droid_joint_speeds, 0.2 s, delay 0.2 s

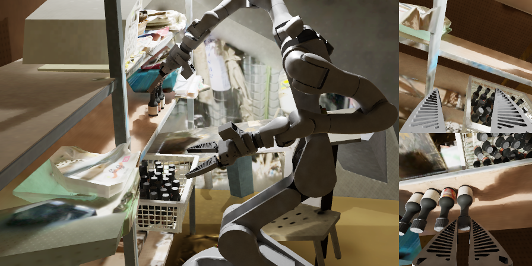R joints 82 -51 -154 -127 -25 4 51, 592 -251 124, 64 -10 -77, 16 99 0, 26. L joints 142 -17 -10 -167 -17 32 -11, 349 252 2, 92 -2 -39, 11 -94 31, 119. Camera 113 1715 652, 13 -93 -34, -99 -14 0

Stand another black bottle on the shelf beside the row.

[0.00, -0.01, -0.01, -0.02, -0.02, -0.01, 0.00, 0.69, 0.00, 0.00, 0.00, 0.00, 0.00, 0.00, 0.00, 0.01]
